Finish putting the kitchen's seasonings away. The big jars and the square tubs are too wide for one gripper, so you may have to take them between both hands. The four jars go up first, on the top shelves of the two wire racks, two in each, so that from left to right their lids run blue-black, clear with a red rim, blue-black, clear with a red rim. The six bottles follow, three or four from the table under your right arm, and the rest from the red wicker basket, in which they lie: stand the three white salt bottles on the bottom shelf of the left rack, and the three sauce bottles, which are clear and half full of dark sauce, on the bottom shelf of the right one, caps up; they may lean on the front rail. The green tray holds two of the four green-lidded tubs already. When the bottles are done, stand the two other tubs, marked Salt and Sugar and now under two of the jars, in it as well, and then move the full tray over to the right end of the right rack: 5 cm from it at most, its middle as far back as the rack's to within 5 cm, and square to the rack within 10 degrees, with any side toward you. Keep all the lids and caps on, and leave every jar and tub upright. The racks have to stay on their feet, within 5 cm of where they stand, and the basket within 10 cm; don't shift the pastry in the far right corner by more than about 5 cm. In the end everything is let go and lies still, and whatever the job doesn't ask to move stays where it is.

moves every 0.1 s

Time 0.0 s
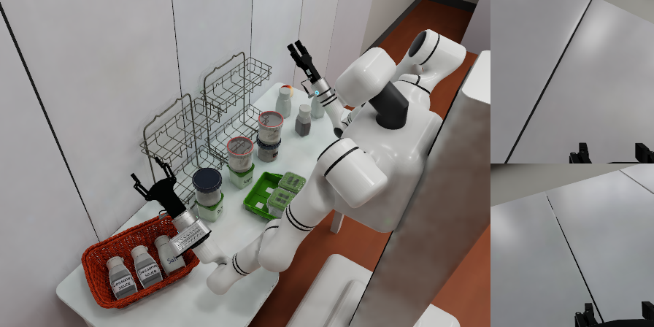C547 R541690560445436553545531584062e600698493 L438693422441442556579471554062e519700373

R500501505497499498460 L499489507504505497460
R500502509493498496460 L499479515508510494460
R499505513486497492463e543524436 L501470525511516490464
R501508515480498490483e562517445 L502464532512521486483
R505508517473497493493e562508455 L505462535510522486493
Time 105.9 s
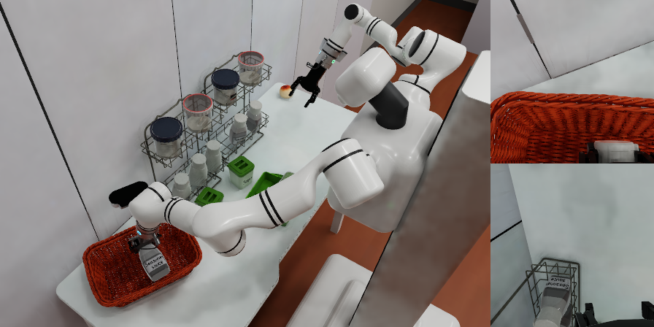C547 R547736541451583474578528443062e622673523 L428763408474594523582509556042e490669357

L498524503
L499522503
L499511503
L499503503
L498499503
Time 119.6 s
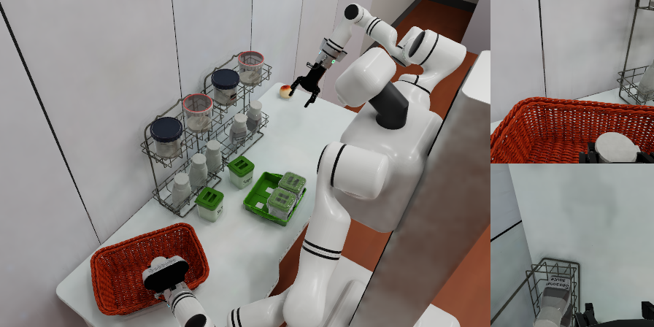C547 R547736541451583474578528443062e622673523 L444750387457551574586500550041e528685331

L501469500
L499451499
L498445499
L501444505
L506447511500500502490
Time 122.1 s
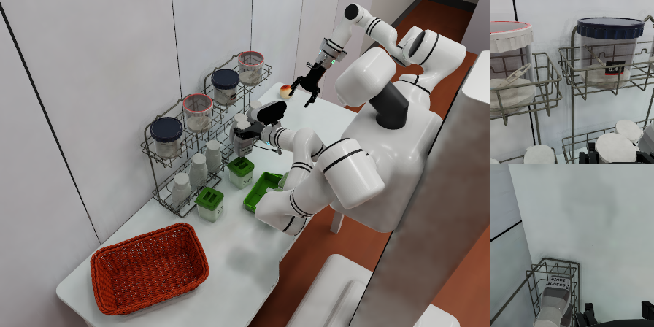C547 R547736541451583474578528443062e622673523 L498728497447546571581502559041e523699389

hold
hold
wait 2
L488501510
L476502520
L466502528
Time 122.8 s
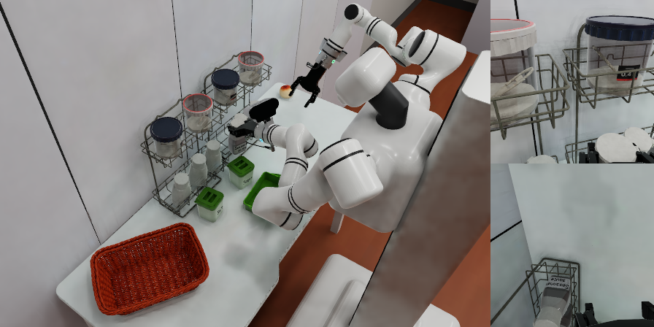C547 R547736541451583474578528443062e622673523 L491730502447546571580501560041e521697392

L463502533e473476525
L472510525e476479521
L480516517
L495523505
L503522498
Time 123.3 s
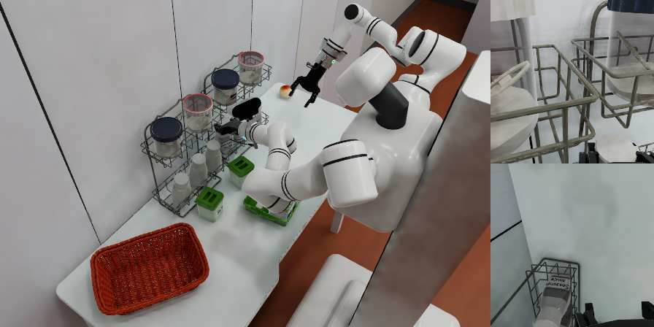C547 R547736541451583474578528443062e622673523 L481737511447545571581501559041e515691400

L505519496e497497501
L502514497e492493504
L498505500
L496501500
L498499500
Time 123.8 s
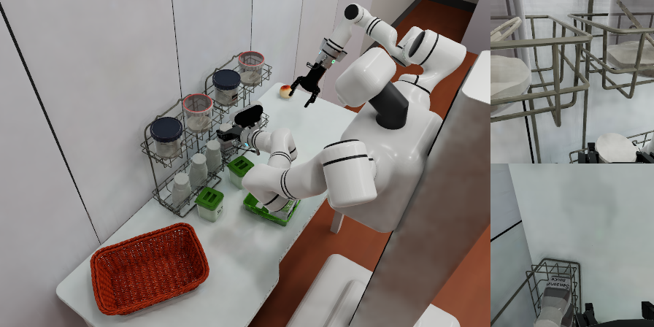C547 R547736541451583474578528443062e622673523 L483742510447546571581501559041e515691401

L498499499
L498499499
L498500499
hold
hold
R500500500500500500460 L499500499500500500514
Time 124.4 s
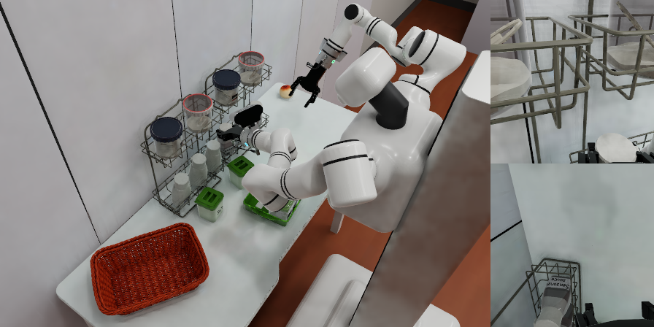C547 R547736541451583474578528443056e622673523 L483742510447546571581501559042e515691400

R500500500500500500460 L499500499500500500510
R500500500500500500466 L499500500500500500507
R500500500500500500485
R500500500500500500495
hold
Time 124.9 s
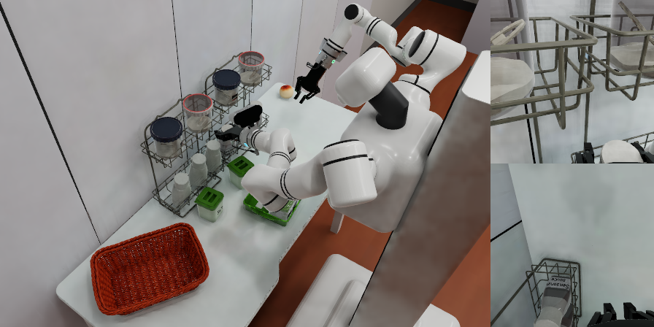C547 R547736541451583474578528443017e622673523 L482742510447546571581501559051e514691400

hold
hold
L508492490
L516484479
L518482466
L517482458500497498500e487502473
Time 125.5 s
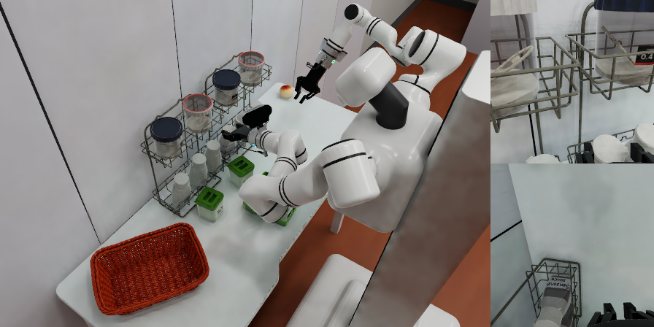C547 R547736541451583474578528443017e622673523 L490735501448545572581501559051e512693392

L501498449502493491500e486502464
L486512443503490486500
L472523439502485480500
L474523444503483475500
L476516453504480472500
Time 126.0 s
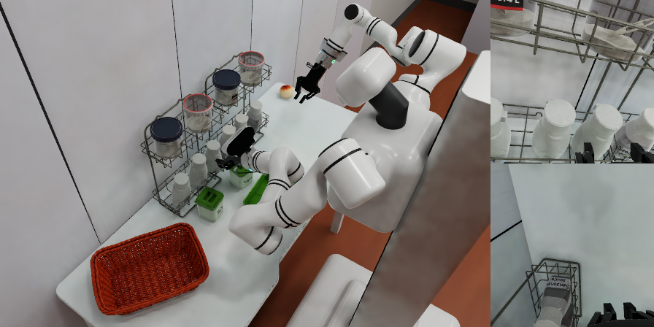C547 R547736541451583474578528443017e622674523 L483741475449558564561472574051e508693373

L481510460504479470500
R490500489 L485504467504480470500
R479501477 L486502469503480470500
R466502462 L487500473503480469500
R459503455 L488498475503480469500
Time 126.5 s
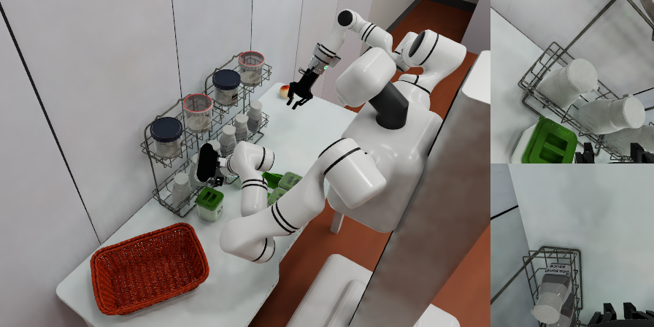C547 R538736531451584475577527442017e619677521 L475742460466578553507446584051e503688364

R453502450 L488497476503480470500e491490492
R453502450 L490497476503480470500e492491493
R453501450 L492497478503481469500
R453501450 L490495478503480469500
R453501450 L490493480503480469500
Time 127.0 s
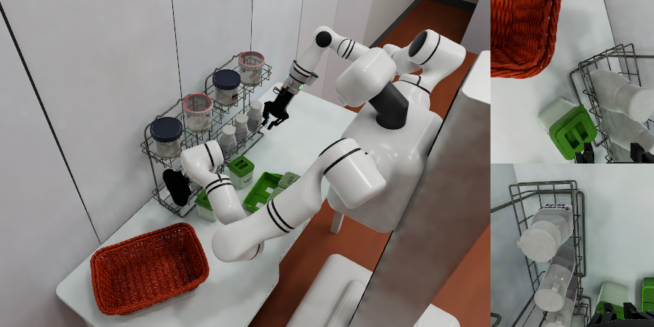C547 R516738507452584475577527442017e605684515 L470740448493586551448454572051e498683361

R453500450 L491493480503480469500
R461499459 L493494485503485476500
R470499468 L494495489502488482500
R485500484 L498497495501494490500
R494500493 L499498498500499497500
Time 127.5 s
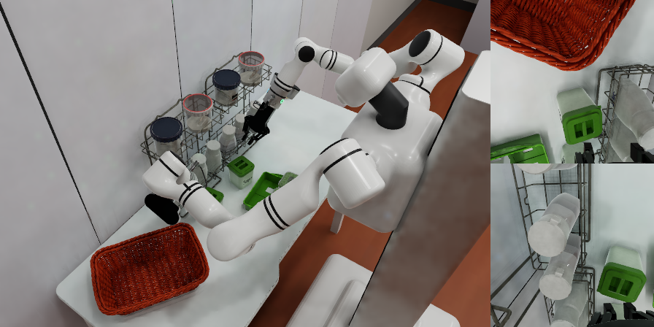C547 R502738491451583474578528444017e593686510 L467738442510583554422473557051e495679361

hold
hold
hold
hold
R505515501499505499500 L499515496499496499485
R511531503498511498500 L498531492499493498485
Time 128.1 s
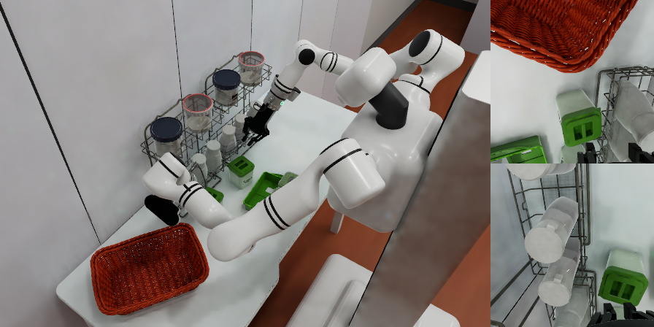C547 R503742492450583476575527439017e594687508 L466741442509583554421473555042e496680361

R516546502497514497500 L500547488498492497490
R514551502497514497500 L501552489498492496500
R508548498497509498500 L503549496498495497500
R501542496498504499500 L504544502
R493526492499500500500 L507527511
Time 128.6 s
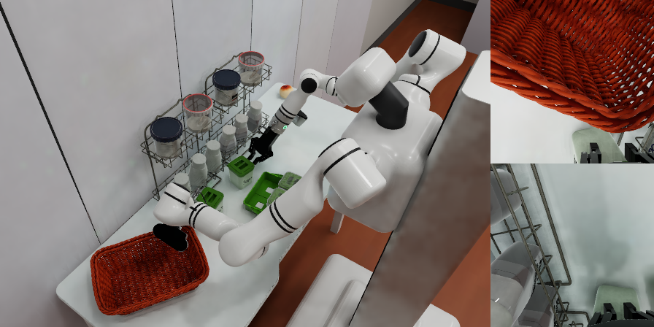C547 R506764492450584481565522428017e599695500 L467764439508585553415478548036e502687363

R489513488500498500500e490496503 L510514516
R485503486500494501500e485491510 L510504519501503500500
R485499490500492501500 L511502517501505500500
R485498491500491500500 L511500518500505500500
R485498488500490500500 L512500519500505500500
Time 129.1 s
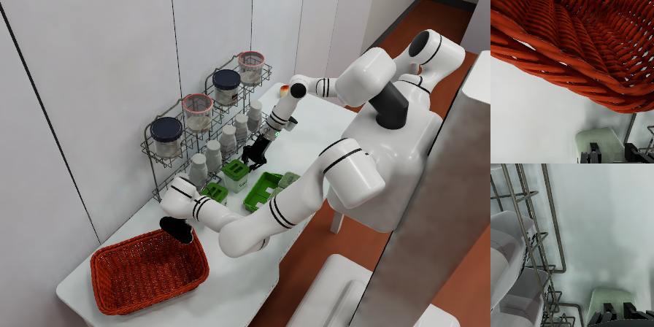C547 R500767486453585475574522437017e592692501 L471766447510585552418477553036e502688369

R485497487500491501500 L511499518500505500500
R485497486500493501500 L510500516500505500500
R487498486499496500500e484490502 L510500515
R489498486e488492502 L511500514
R493497493 L508500510
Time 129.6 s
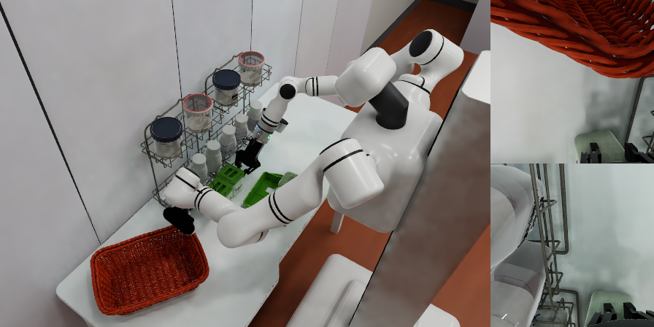C547 R496767482456585472579522443017e585688502 L473767451512586550421477557036e501688373

R494495493 L508498510
R494483493 L509485509
R494471493499498502500 L509473509502500498500
R492462494499497503500 L508465508503499499500
R493460493498498503500 L509464508503499499500
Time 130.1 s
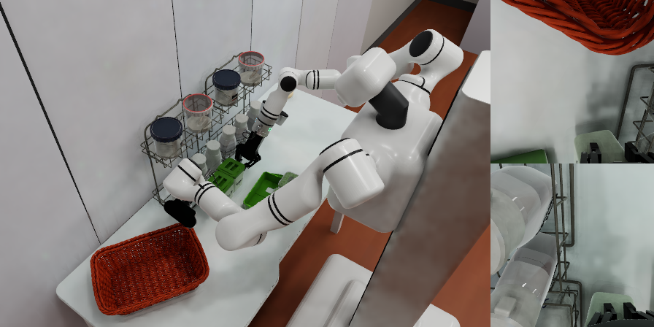C547 R496759482457586473580522445017e586686505 L475758452511586550419478555036e501687370

R507469492497497502500 L522472507502499499500
R520477492497496503500 L535481507502498499500
R531487492497497502500 L546490507503499499500
R534492492497497501500 L550495507503499499500
R535495493497496501500 L552496507503498498500
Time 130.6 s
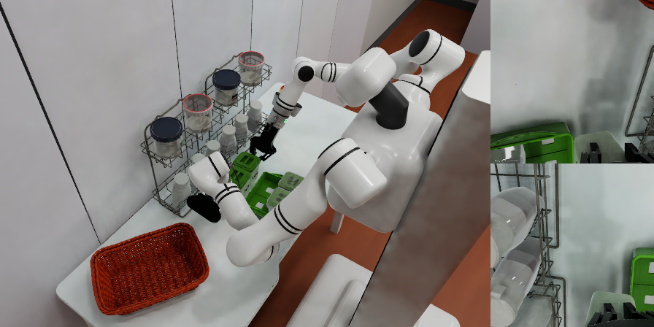C547 R510753483459586470583522449017e597687510 L490753451507586550417478551036e507692364

R535494494497496502500 L551495508503498498500
R532494493497497502500 L548495509503498499500
R528495493498497501500 L544494509503499499500
R514495492498498501500 L528494509504500498500
R502494492497499502500 L515494509504501498500
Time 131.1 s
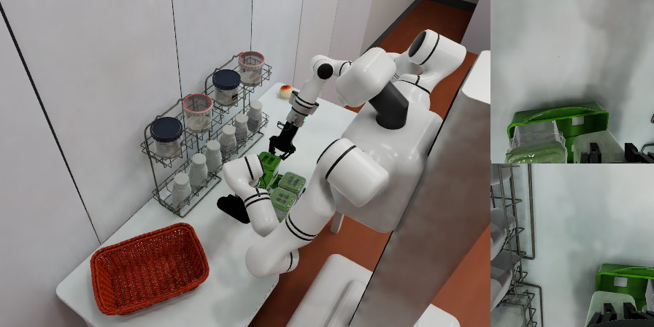C547 R524753483460586468585522453017e609688512 L505753451506586551415478547036e517697362

R495493491497499503500 L508494509503501499500
R495494492498500502500 L508493510503501499500
R495494492498500502500 L507493510503501499500
R495494492498499502500 L508494510503501499500
R496494492497499502500 L508494510503501499500
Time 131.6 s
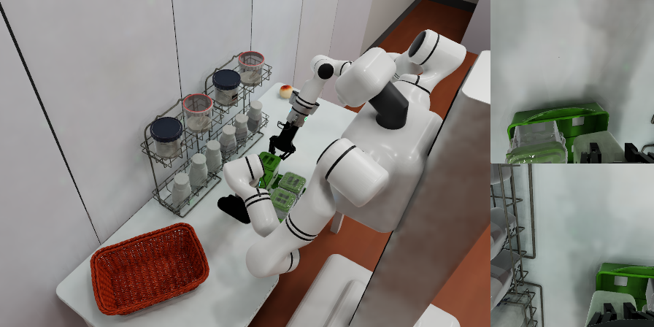C547 R524753483460586468585522453017e610688512 L505753451505586550414478547036e517697362

R496494492497499502500 L508494510504502499500
R495494492498500502500 L507493510504502498500
R495495492 L508493510503501498500
R495495492498499502500 L508493509503501499500
R496495491497499502500 L507494509503501499500
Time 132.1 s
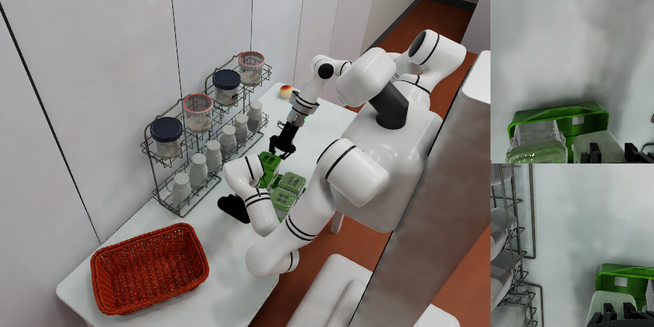C547 R524753484460586468585522453017e610688512 L506753451506586551415478547036e517697362

R495494491497500502500 L507494509503501499500
R495494491497500502500 L507494509503501499500
R495494491497500502500 L507494509503501499500
R495494491498499502500 L507494509503501499500
R497497489498503502500 L505498510503505499500
R499501487498507502500 L504501510503509499500
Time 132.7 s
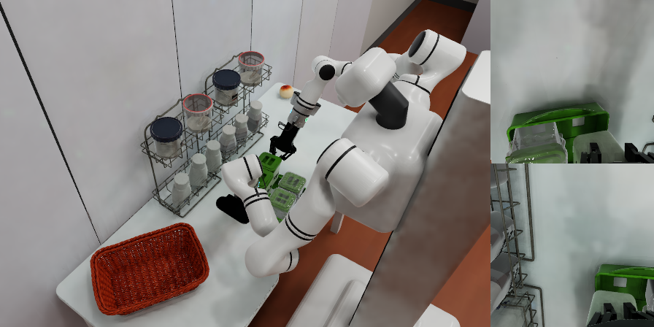C547 R525754483459586470584522450017e611689511 L505754451507586550417477551036e517697362

R498509488497505502500 L505508509503506498500
R496514490497501503500 L506513509503502498500
R496516491498500502500 L508515509503501498500
R496516491 L508515509503501498500
R494512492498499502500 L508512509503499499500
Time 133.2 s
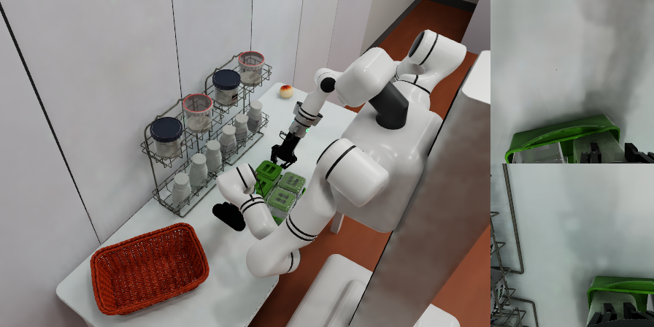C547 R526763482458586471582522448017e613692507 L505763451509586550418478553036e518697361

R494509492497498502500 L508509508503498499500
R494502492497498502500 L507502509503499498500e500500498
R494496491497499502500 L506497509503500498500e496498498
R493494491498500502500 L505494509503501499500
R494494491 L506494509503501499500
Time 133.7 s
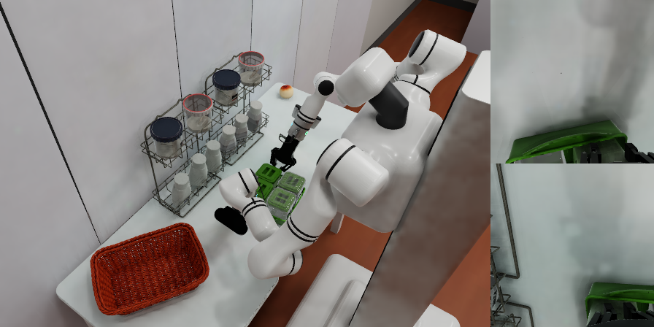C547 R526766483458586470583522448017e613693506 L505766451509586550417478552036e518698360

R494494491498499502500 L506494509503500499500
R494494491498499502500 L506494509503500499500
R494494491497500502500 L506494509503501499500
R495494491497500502500 L507494509503501499500
R495494491497500502500 L507494509503501499500
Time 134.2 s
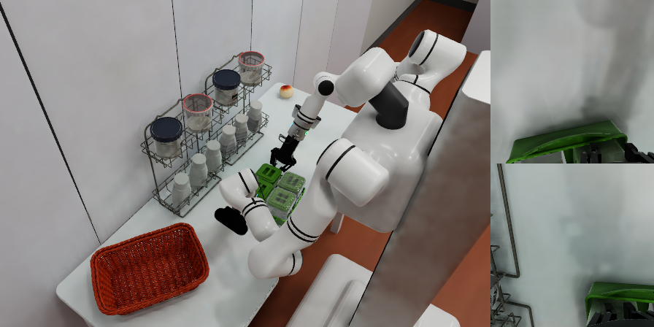C547 R525766482458586470583522449017e613693506 L505766451509586550417478552036e519698360

R495494491498500502500 L507494510503501499500
R494494491498500502500 L506494510503500499500
R494494491498499502500 L506494509503500499500
R494495491497499502500 L506494509503501499500
R495495491497499502500 L507494510503501499500
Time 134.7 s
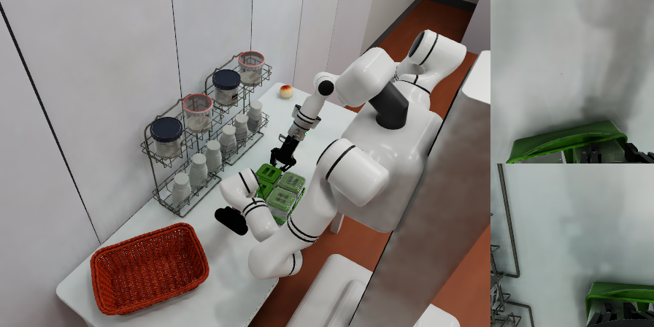C547 R525766482458586470583522449017e613693506 L505766451508586550417478552036e519698360

R495494491498500502500 L507494510503501499500
R494494491 L507494510503501498500
R494494492498500502500 L507494510503501498500
R495494491497499502500 L507494509503500499500
R495494491497499502500 L507494509503500499500
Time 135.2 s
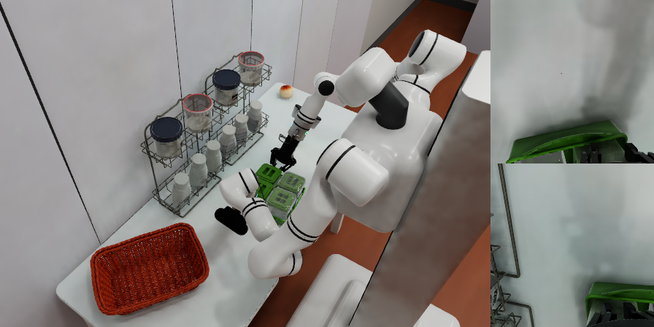C547 R525766482458586470583523449017e613693506 L505766451508586550417478552036e519698360

R494494491497500502500 L506494509503501499500
R494494492 L506494510503501499500
R494494492 L506494510503501498500
R499493502498498502540 L502493499503498498526
R504492512498495502540 L497491488503496499526
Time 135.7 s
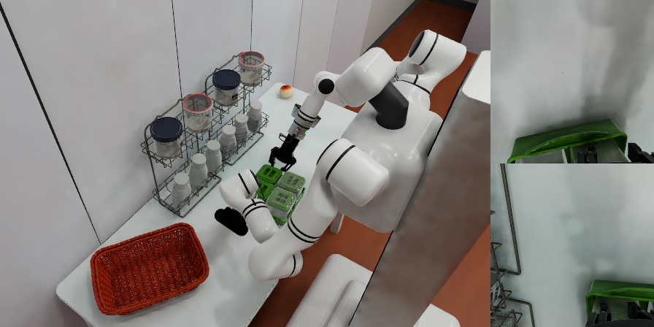C547 R525764483458585468584523451037e614692507 L506764450509585552417478551052e519698359

R505479515498496501535 L502498478496495498517
R505468515500499499515 L507508469488495497500
R509452497501499501505 L515513473485498497500
R516444484502499503500 L518515477484499497500
R520456479503499503500 L514519491491500498500
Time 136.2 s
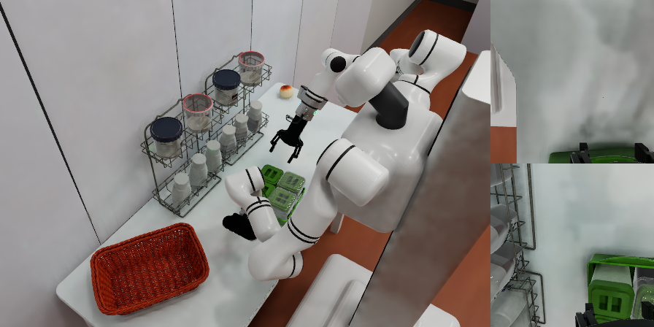C547 R530743481456583466584525452061e617686514 L511769438511593534413492548061e519697359

R520471481503499503500 L507522502
R512486489 L503514503
R505497499 L502504502
R501501502
R501500501
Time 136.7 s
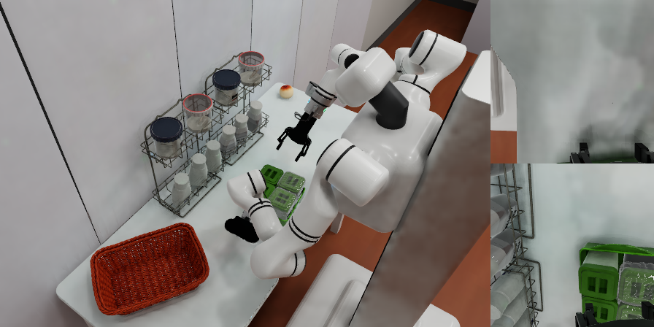C547 R534738477454583468584528454061e621685514 L512774438511594533413493549061e520698361

hold
hold
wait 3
R503500504501501498500 L504500508
R505500507502501497500 L507500516499499500500
R506500511503501497500 L512499525
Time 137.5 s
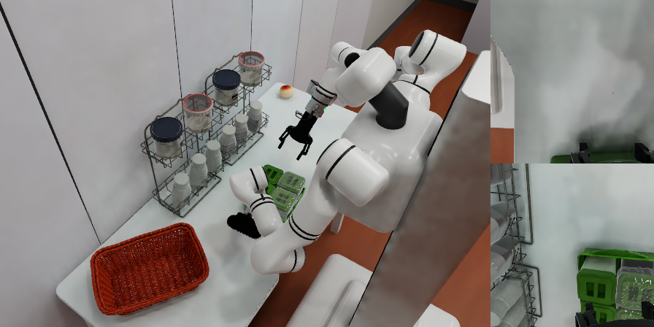C547 R535738480457585470584526453061e620684515 L514774442511594533412493547061e520699364

R508500513504501496500 L515499529500502500500
R511499517505502495500 L518499533501503500500e490497526
R512498519506502494500 L520498536501503500500e487495528
R514499521506502494500 L518497536501503501500
R514499522506502494500 L518497536501503500500
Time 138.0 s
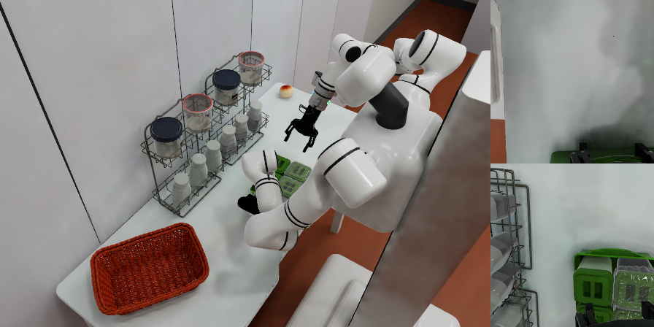C547 R542738489464591479585522451061e619680519 L521775457511594532414493550061e517698378

R514500523506503493500 L520497536501503500500
R514499522507503493500 L520497536e492490532
R514499523507503493500 L522497536502503500500e490487532
R514499523506502493500 L519496535502504500500
R513499522506502493500 L519498533
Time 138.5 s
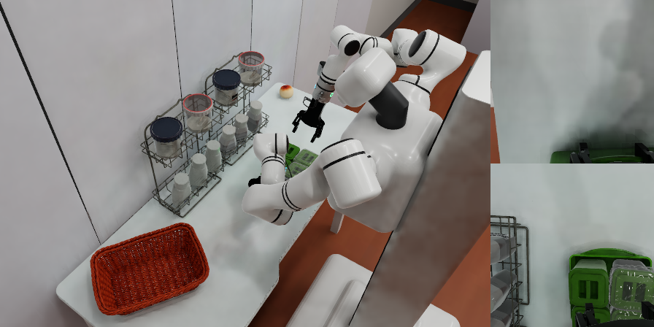C547 R549738500475596491584517449061e617674523 L530775473512594532415493553061e516694394

R512499521506503494500 L523497535501503499500
R510499517505502495500 L523497533501503499500e501483534
R509500515504502495500 L521497530e495477533
R507500511503501497500 L504490509
R505500508502501498500 L489484490
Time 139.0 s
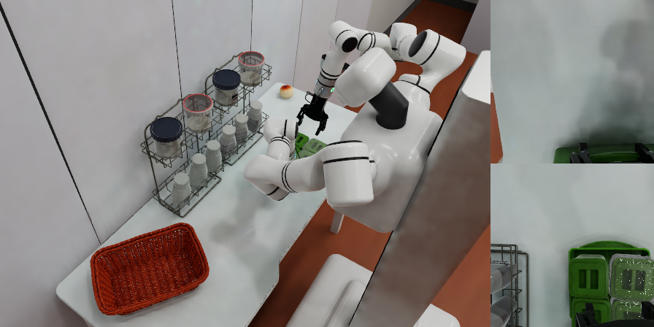C547 R554738507482598498584514447061e614671525 L537772484514594533417493556061e514687405

R498501498502501498500 L479468476
R492502489 L480452474e461481481
R482503477501499498500 L474451468e458477474
R477504471502500497500 L465457458
R472503465503500498500 L459470449
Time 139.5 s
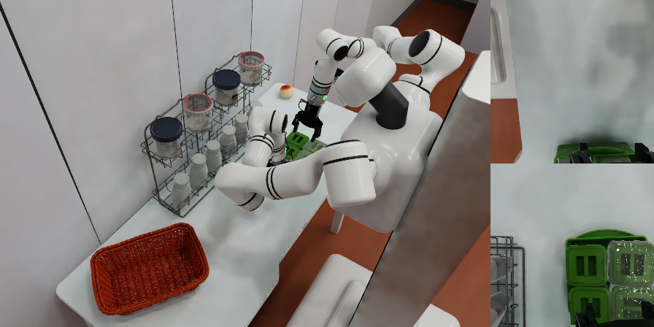C547 R548739499487599502582512444061e601673522 L527751468514593533417493556061e498680391

R472503463503499498500 L459480446
R473504465502499498500 L458486442
R474504467502499497500 L459486442
R481503474 L466489452
R486501480501499499500 L474492462
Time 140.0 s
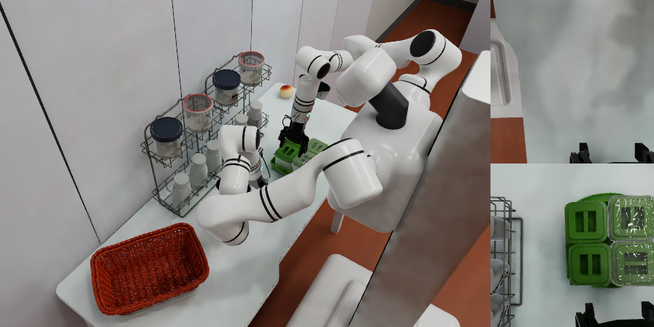C547 R537741484491599506582510444061e581675513 L509743443514594532417493556061e491674366

R494501491 L487496480
R497500496 L495499492
hold
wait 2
R495515494
R491530489500501500500
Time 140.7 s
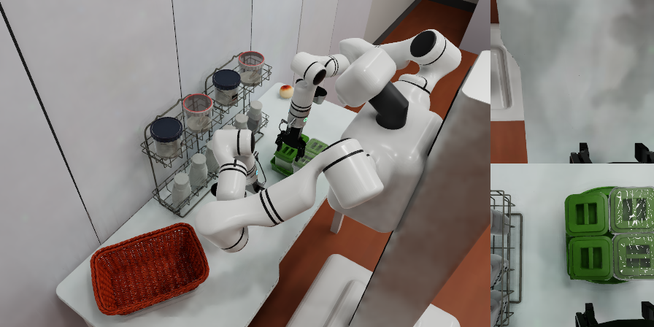C547 R535745482492599507582511444061e579676510 L507742440514594532417493555061e491672361

R492543487
R495548491499501500500
R499549496
R501548499
R506537504
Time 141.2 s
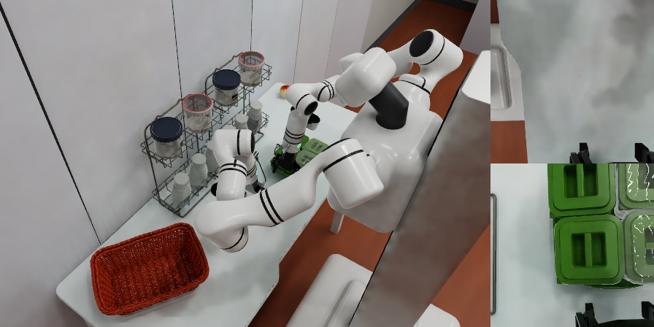C547 R533768480492599506582510443061e583684505 L507742440514594532417493555061e491672361

R509525508
R515512517500498500500
R520504524501496500500
R527501526502489498500
R533501525503482496500
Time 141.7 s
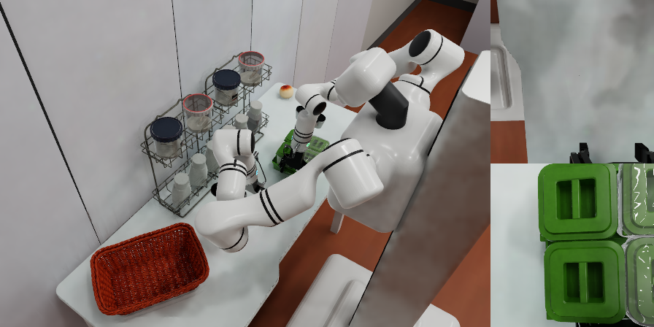C547 R542773488492600506589510455061e593684511 L507742440514594532417493555061e491672361

R534501530505479496500
R531501532505479497500
R528500534505480497500
R527500536505480498500
R523500538505479498500
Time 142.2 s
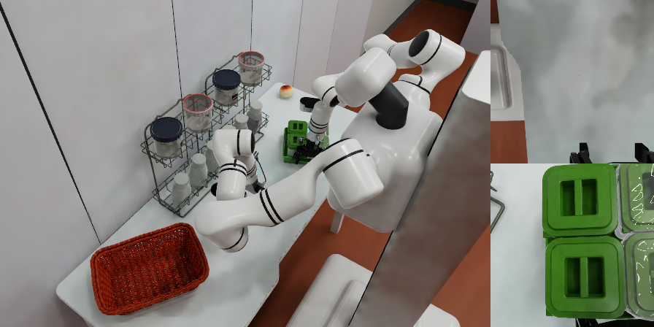C547 R556773502493599511600507494061e604677521 L507742440514594532417493555061e491672361

R522500540505479498500
R517500541505480499500
R515500541505480499500
R511500543506480500500
R509499544506480500500
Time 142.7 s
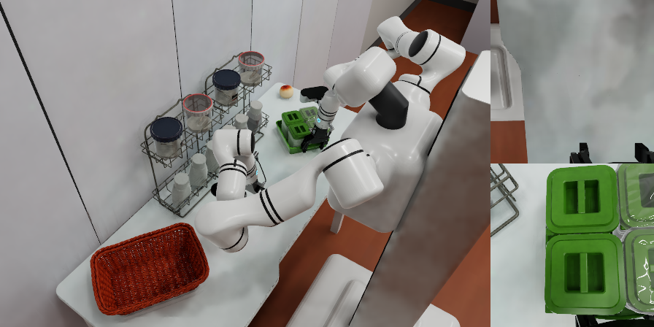C547 R563774521489598516594505534061e614667527 L507742440514594532417493555061e491672361

R506499544506479500500
R502499544505480501500
R496498544505480502500e510485504
R494498543505480502500e507488503
R490499540505481503500
